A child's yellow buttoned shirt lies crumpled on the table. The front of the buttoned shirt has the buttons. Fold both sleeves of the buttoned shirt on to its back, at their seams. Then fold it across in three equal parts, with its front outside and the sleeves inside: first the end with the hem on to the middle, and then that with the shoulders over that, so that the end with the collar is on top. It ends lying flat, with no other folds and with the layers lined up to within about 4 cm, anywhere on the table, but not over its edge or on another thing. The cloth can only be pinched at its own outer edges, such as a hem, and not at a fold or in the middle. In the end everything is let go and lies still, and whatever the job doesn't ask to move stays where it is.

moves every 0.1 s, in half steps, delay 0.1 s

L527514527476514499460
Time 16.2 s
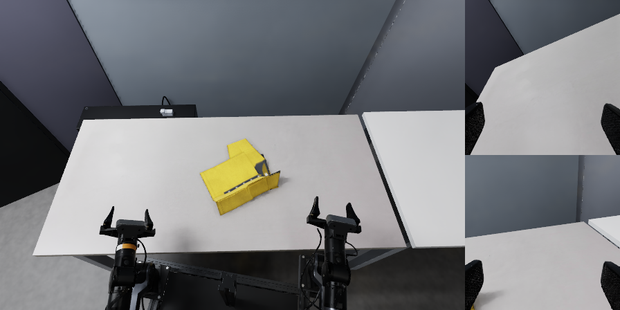C557 R580702332518508598598508482100 L411710327478523595588547509100

L555528555452530495460
L582530585440540495471
L597526599440544495490
L608528616444542495500
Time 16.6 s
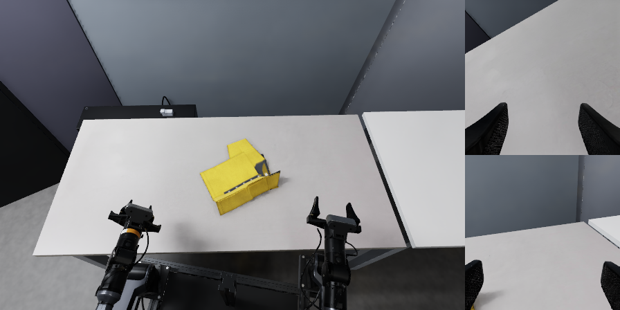C557 R580702332518508598598508482100 L419715336492549587588545482058

L613530624448542497500
L619532631456540496500
L619532629460538496500
L619540625462538496500
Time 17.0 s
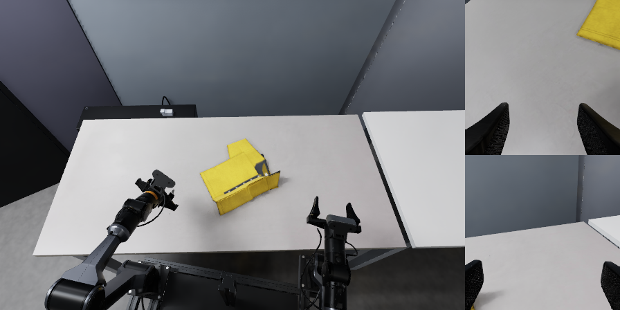C557 R580702332518508598598508482100 L437721356512574567580533450057

L620540621466536494500
L620550619468540490500
L618556617471542486500
L603586596467546484500
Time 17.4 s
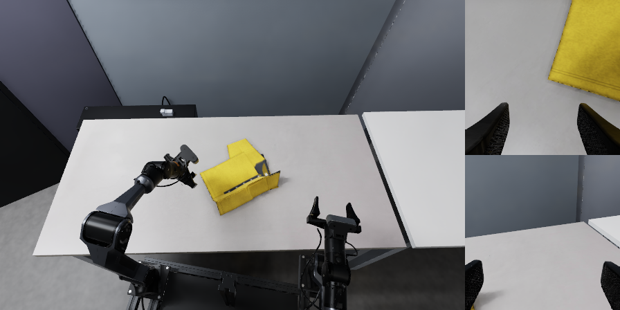C557 R580702332518508598598508482100 L457728378526584547567519429057

L588614577463548482500
L554586541473532487500
L523544513484516491500
L508508502494504496500
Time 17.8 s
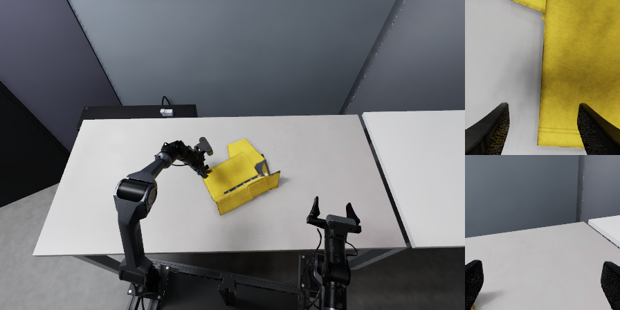C557 R580702332518508598598508482100 L469743390541588525551501414057

L506494504
L504496502
hold
hold
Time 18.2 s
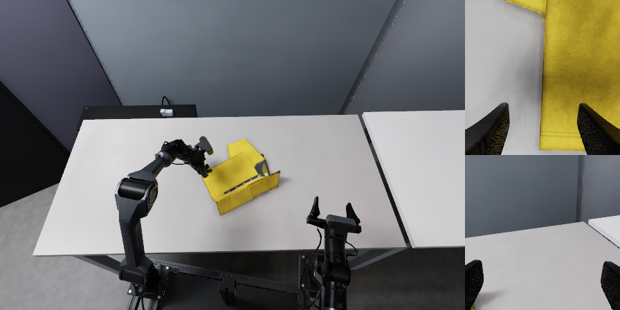C557 R580702332518508598598508482100 L470744391542588523549500413057

hold
hold
hold
hold
L502506500500502500477
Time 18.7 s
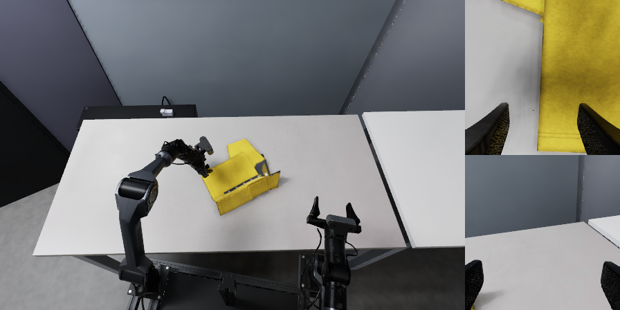C557 R580702332518508598598508482100 L470744390543588523549499413057

L506512498500504500477
L508514498500506500488
L506510500
L504512500
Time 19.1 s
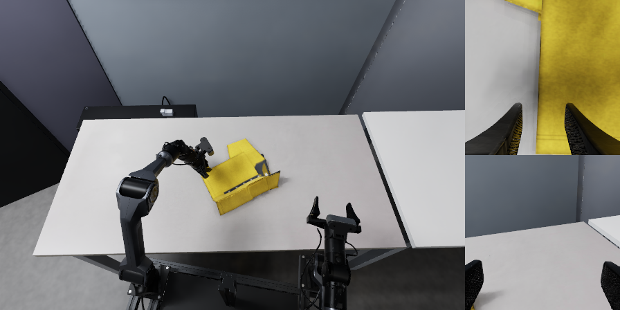C557 R580702332518508598598508482100 L470746390543588521548498412035

L504512500
L502516500
L502518500
L500522500
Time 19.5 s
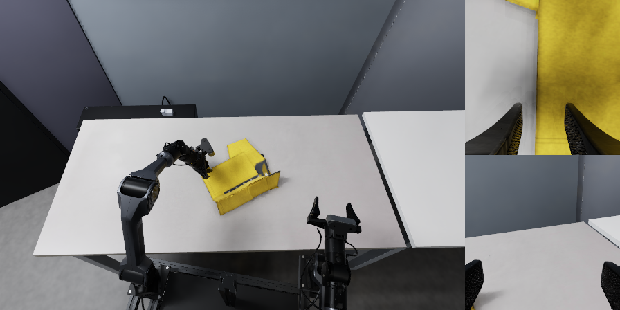C557 R580702332518508598598508482100 L471747390544588520547497412035

L500522498
L500524498
L500522500
L500522500
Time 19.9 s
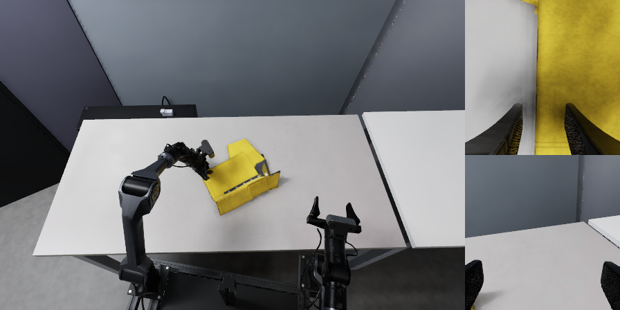C557 R580702332518508598598508482100 L471750390544588520547497412035

L498522498
L498524498
L498524498
L498524500
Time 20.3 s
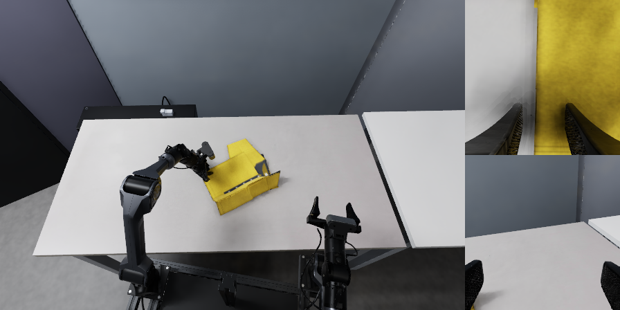C557 R580702332518508598598508482100 L471752390544587520547497412035

L498528500
L500500500500500500500
hold
hold
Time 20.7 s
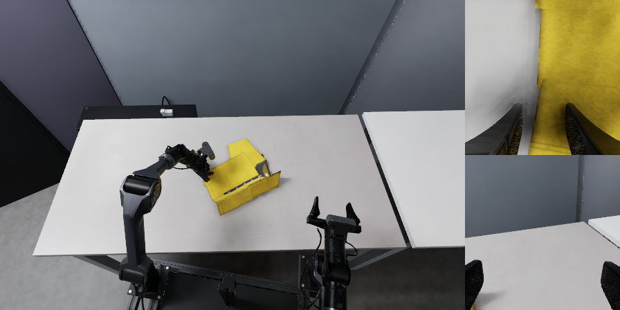C557 R580702332518508598598508482100 L472752390545587521546497411035

hold
L498504502500500500466
L500504500500500500466
L500504500502500502480
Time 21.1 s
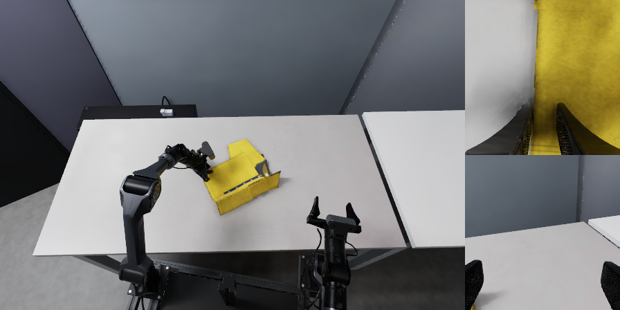C557 R580702332518508598598508482100 L472752390545587520546497411016

L502504498500500502489
L502504496500500500489
L500504496500502500489
L500504496
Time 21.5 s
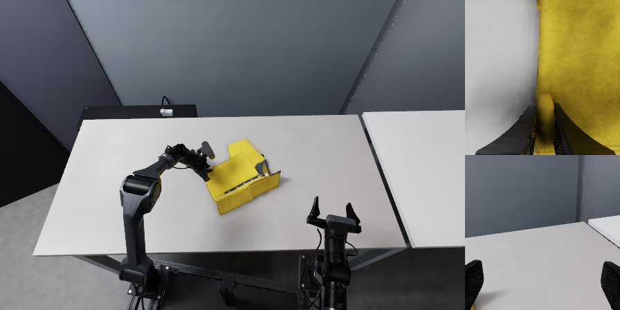C557 R580702332518508598598508482100 L472752391545587521547497412012

L500504496
L500502496
L500502496
L500502496
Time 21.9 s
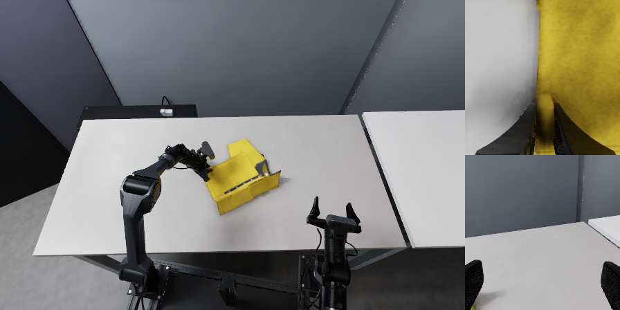C557 R580702332518508598598508482100 L472752391545587521546498411012

L500502496
L500502496
hold
L488496505498486502490
L473490513498472502490
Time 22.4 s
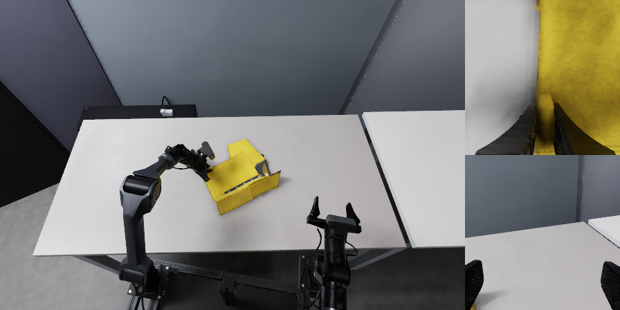C557 R580702332518508598598508482100 L472752391545587522547498412012

L463490518498460502490
L455490526500456502490
L452490529502454500490
L450490531502454500490
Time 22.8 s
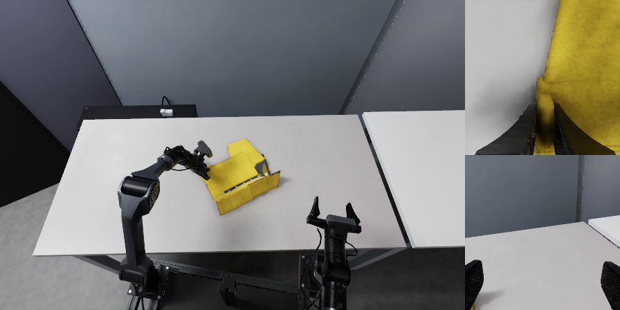C557 R580702332518508598598508482100 L468752392540588527563496422012

L450490531502454498490
L450490531502454498490
L452492529500458498490
L457490526500462496490
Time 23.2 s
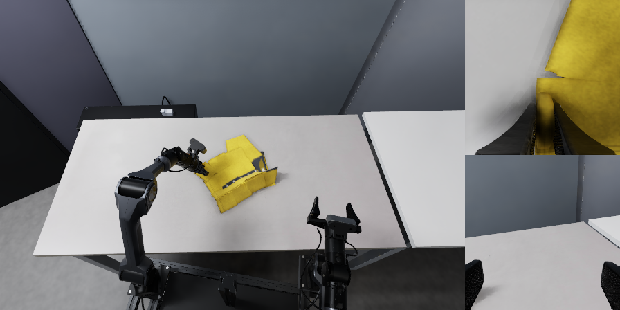C557 R580702332518508598598508482100 L461752395532588535579495439012

L463490522502468496490
L473492517502480498490
L477492515502482498490
L477492515502484498490
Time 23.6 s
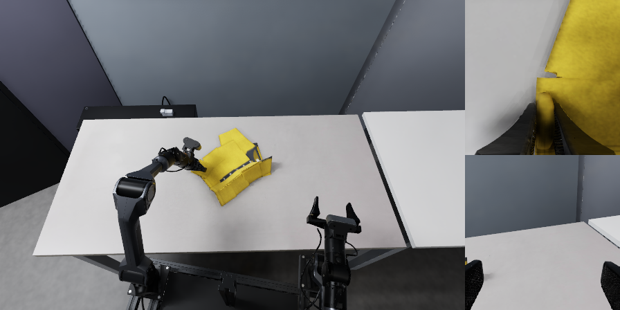C557 R580702332518508598598508482100 L457752397528588539588493452012

L475492517502480498490
L473492517502480498490
L473492517502480496490
L479492513502486498490
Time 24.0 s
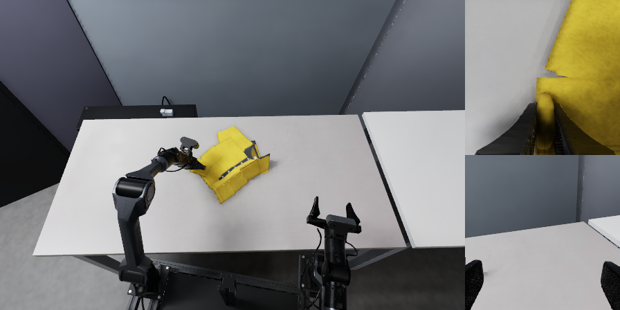C557 R580702332518508598598508482100 L455752399526587542591492460012

L483492509502492498490
L488492507
L490492507
L492492508
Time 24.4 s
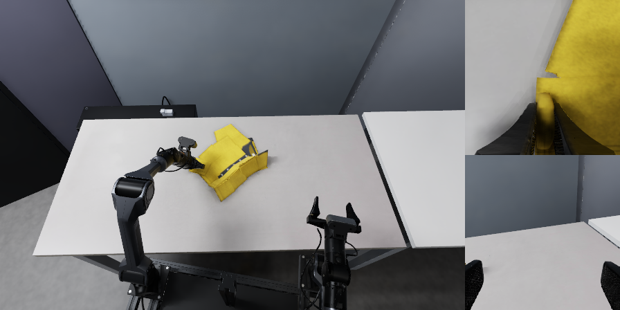C557 R580702332518508598598508482100 L453752399525587542593491464012

L492492506
L494492506
L496492506
L498492504
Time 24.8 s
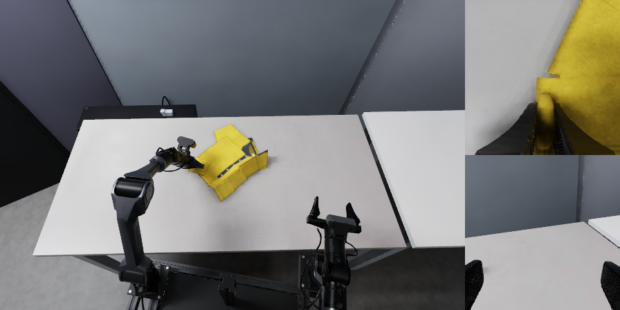C557 R580702332518508598598508482100 L452752400524587543593491464012

L500494504
L500494504
L500494504
L500494504
L500496504
L500496504
L500496502
L500496502
L500496502
L500496502
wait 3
R485516523482490501460
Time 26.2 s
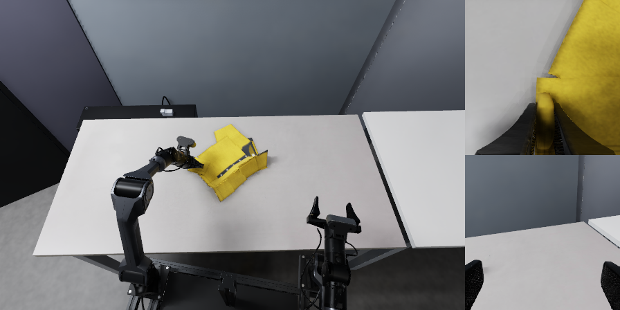C557 R580702332518508598598508482100 L452752400524587543593491464012

R469532548466478502460
R452538570458472502465
R446530579462470498485
R441532589466470496495
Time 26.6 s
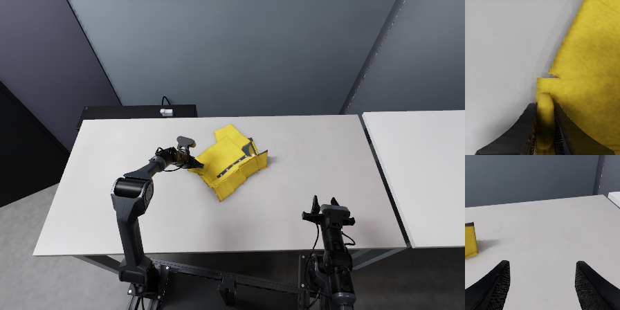C557 R575710339506530595599507492053 L452752400524587543593492464012

R439536595470470496500
R434542607476468499500
R428548614478466501500
R417552620484462503500
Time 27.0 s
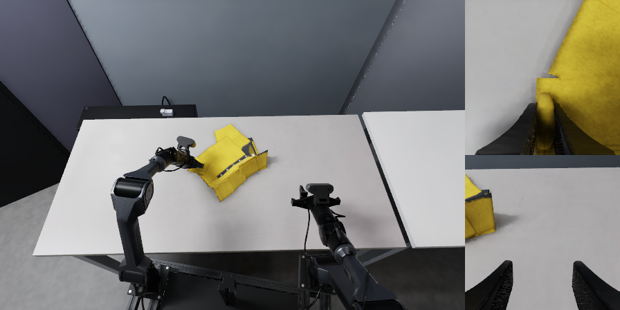C557 R565718354492549587600505506050 L452752400524587543593492464012

R415556622488460505500
R415558622491460510500
R413556619493458512500
R412562615497458514500
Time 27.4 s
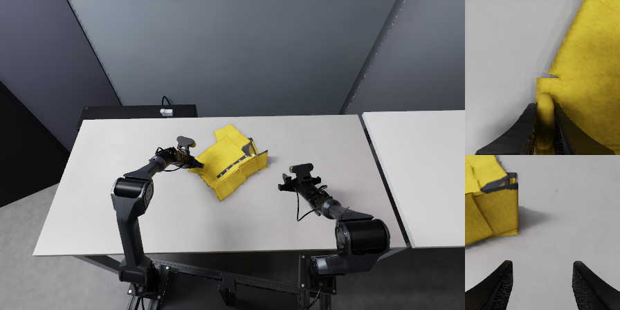C557 R555729372476558578597509523050 L452752400524587543593492464012

R412566613497456516500
R440542573499470512500
R466516534502484508500
R487500509502494504500
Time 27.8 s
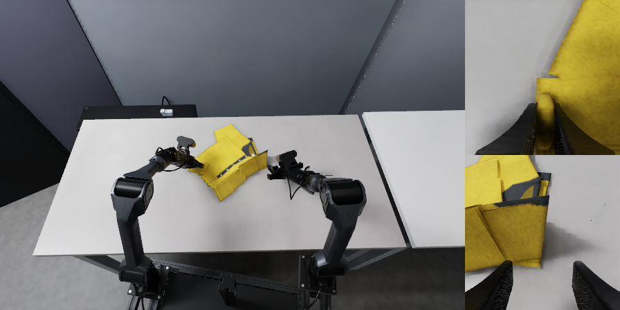C557 R541741389455558568588517544050 L452752400524587543593492464012

R496496508
R496496506
R498498506
R498498504
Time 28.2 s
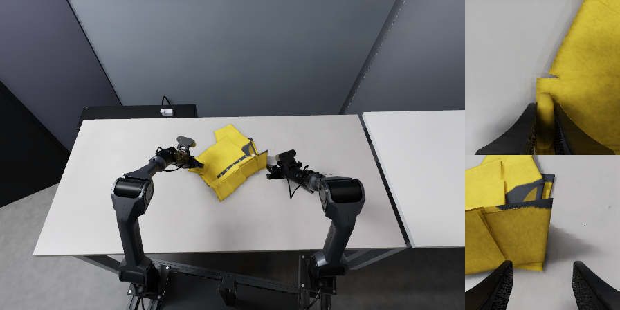C557 R540741390453557567587518545050 L452752400524587543593492464012

hold
hold
hold
hold
R495506510500500500484
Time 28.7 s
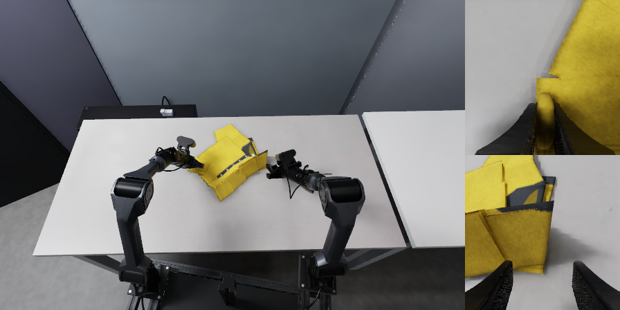C557 R540740391453557567587518546050 L452752400524587543593492464012

R489512519500500500484
R483514527500500500493
R478516529
R483512517
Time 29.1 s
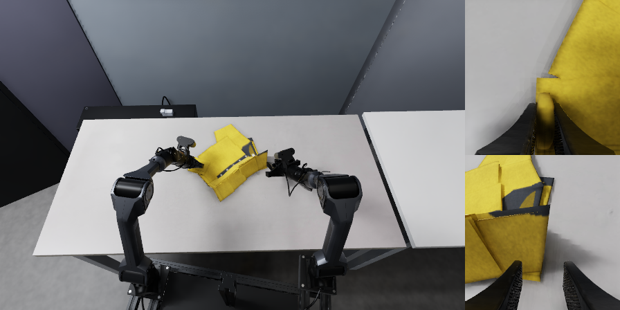C557 R539742393453557567587518546035 L452752400524587543593492464012

R487512515
R487512515
R487512517
R493510510
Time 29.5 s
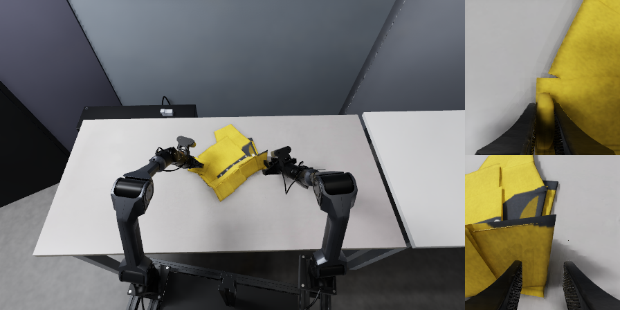C557 R536744397451556567586519547035 L452752400524587543593492464012

R496510508
R493512510
R491512512
R491512512
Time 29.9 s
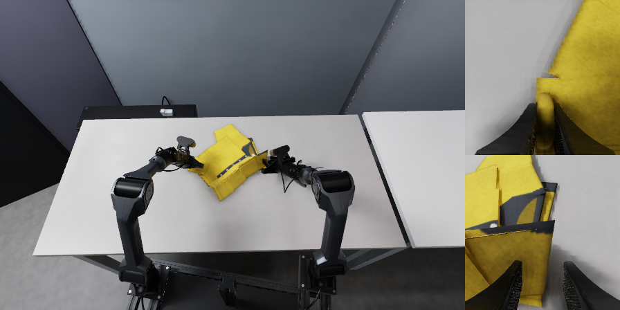C557 R535745399452556568587519546035 L452752400524587543593492464012

R493510510
R496508504
R498508500
R500506498498502498465
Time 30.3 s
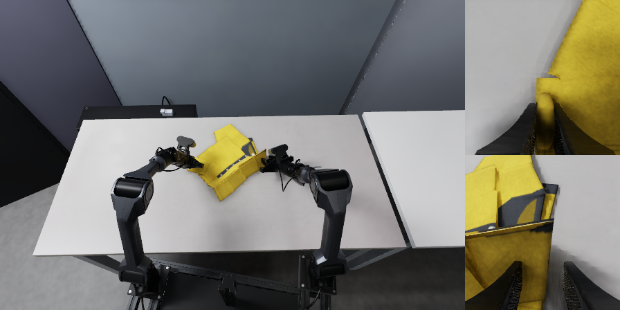C557 R534746401452556568587519546035 L452752400524587543593492464012

R500506498498502496465
R500506498498500496481
R500506498498500496489
R500506498498500498489
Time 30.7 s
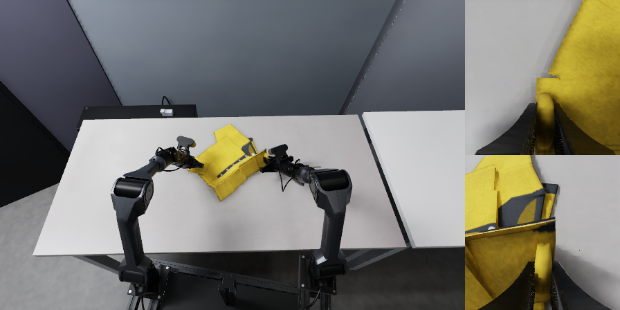C557 R534746401452556568587519546012 L452752400524587543593492464012

R502504498498500498489
R502504498
R502504498
R502504498
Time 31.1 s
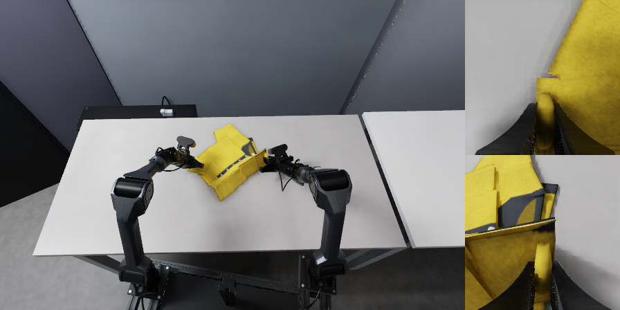C557 R534746401452556568587518546012 L452752400524587543593492464012

R500504498
R500504498
R500504498
R502502498
R502502498
R500504498
R508502498495510488490 L500500498500500502490
R516504499491518477490 L500500494500500504490
R524504501488522469490 L501500490500498504490
R530504504484524467490 L501502486502498506490
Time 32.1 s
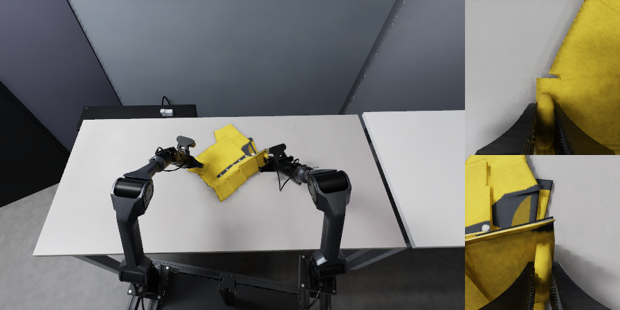C557 R535746401460561568590513541011 L452751400523587544593493465012

R532506504480520465490 L505506478
R532506502476518465490 L505506474500500506490
R532506504474510467490 L506506470
R534506504472502466490 L506504468
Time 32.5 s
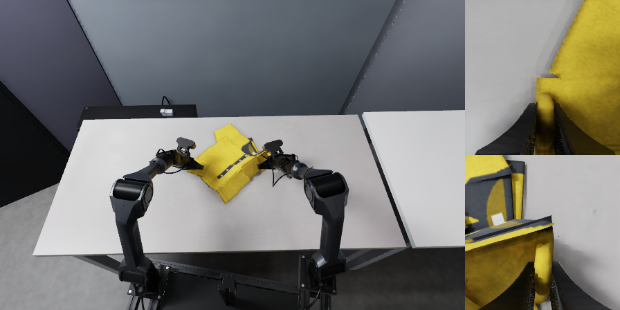C557 R539747402481575564595498531011 L451751398520587545594496466012

R530508508467494472490 L504506466498502504490
R524508509467486478490 L506506464
R519508513467480482490 L506506462500500504490
R521506515469476486490 L506506460
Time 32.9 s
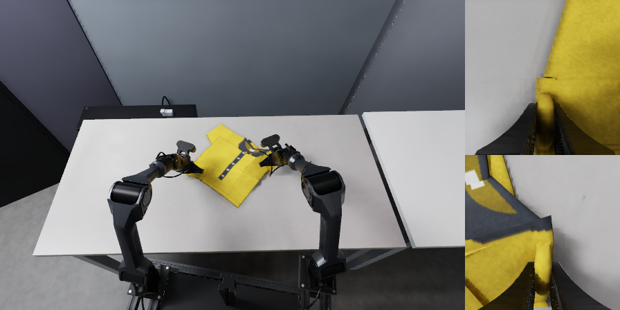C557 R543748402493587548592488536012 L451751393519587545594497466012

R515506517470474490490 L506506458
R511506519470472492490 L504506456
R503504520472470494490 L505506452
R497504520474468497490 L505506450
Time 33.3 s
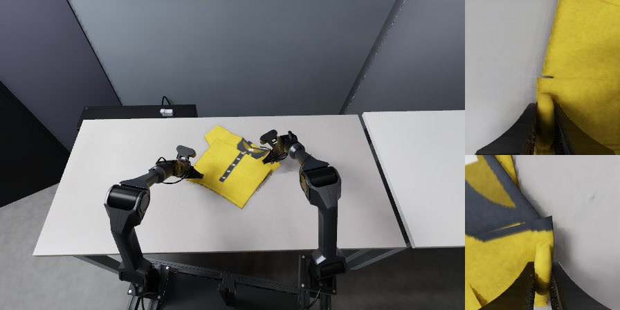C557 R545749404493595529584490553012 L451750387517587546594499466012

R491504520478466497490 L507506446
R489502517482468497490 L507506446
R489502515488476497490 L506506454
R489500515494482498490 L506506460
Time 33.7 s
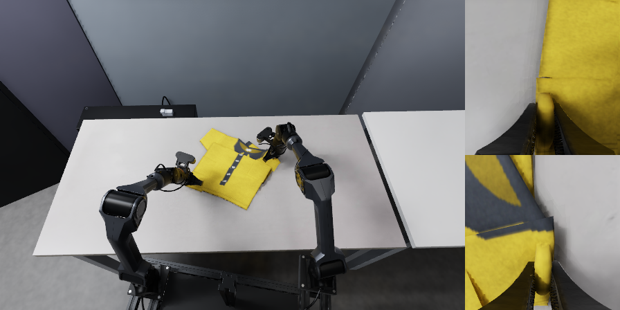C557 R543751407492599514572496569012 L451750380517587546594500465012

R489498515498486498490 L504506464
R487498513500488498490 L504506466
R487498513502488500490 L506506470
R487498513502490500490 L506506472
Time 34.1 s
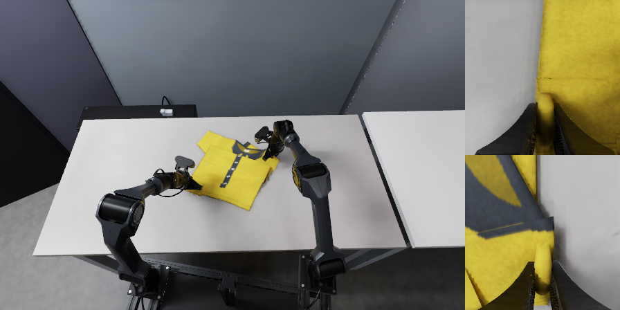C557 R542751408492599509567498575012 L451750375517587546594500465012

R489498513502490500490 L505506474
R489498513502490498490 L504508472
R491498514504492498490 L503508476
R493498512504494500490 L505508482
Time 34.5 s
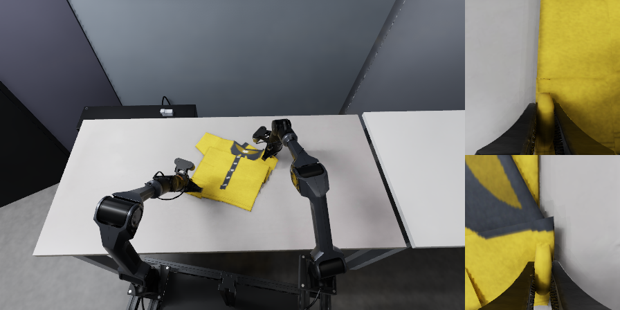C557 R540751408492599508562499578012 L452749372517587546594499466012

R497498512 L505508488
R499498512 L505508488
R499498512 L503508490
R499496512 L503508490
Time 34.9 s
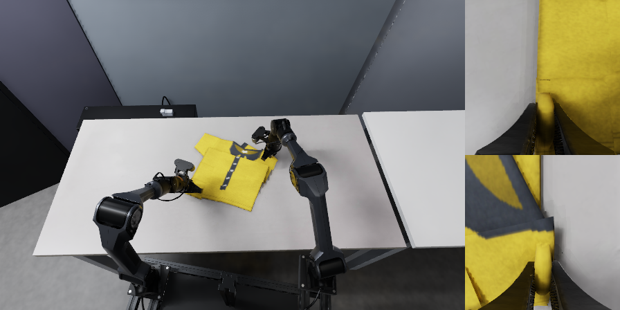C557 R540751409492599507561499579012 L452749372518587546594499466012

R499498510 L502506492
R500498506 L502506494
R502498504 L500504496
R500498504
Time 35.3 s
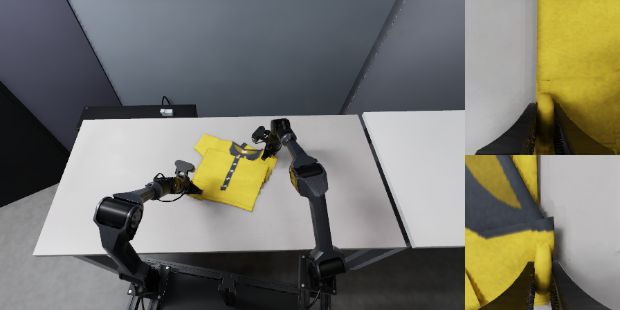C557 R540751409492599508560499580012 L452750371518587545594499466012

R500498504
hold
hold
hold
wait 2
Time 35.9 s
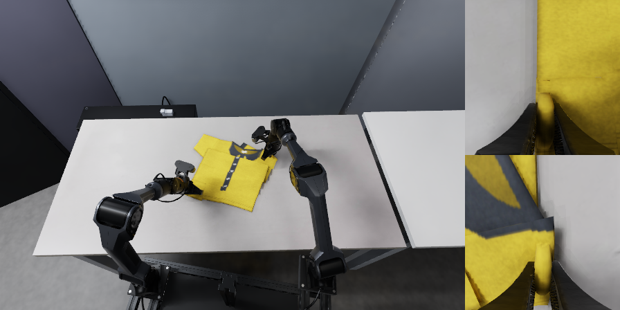C557 R540751409492599508560498580012 L452750370518587545594499466012

hold
hold
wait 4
R502500500500502500523
R502500500500502500523
